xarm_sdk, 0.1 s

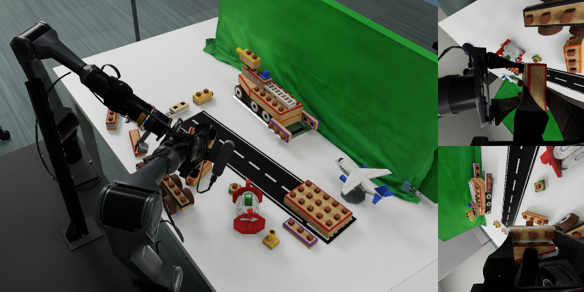R 256 -69 173, 52 48 -71, -68 -28 -68, 77. L 244 -26 173, 56 -64 -53, 30 75 -59, 31. Camera -192 -832 994, 41 62 -67, 84 -55 0
right.set_servo_cartesian([256.0, -69.4, 173.0, -136.4, 10.5, -57.9])
right.set_gripper_position(657)
left.set_servo_cartesian([243.8, -25.5, 173.3, -131.8, 37.5, -167.6])
left.set_gripper_position(266)

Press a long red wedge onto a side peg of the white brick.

right.set_servo_cartesian([255.9, -68.4, 173.9, -136.1, 10.9, -57.4])
right.set_gripper_position(300)
left.set_servo_cartesian([245.3, -26.4, 171.5, -131.8, 37.6, -167.7])
left.set_gripper_position(0)
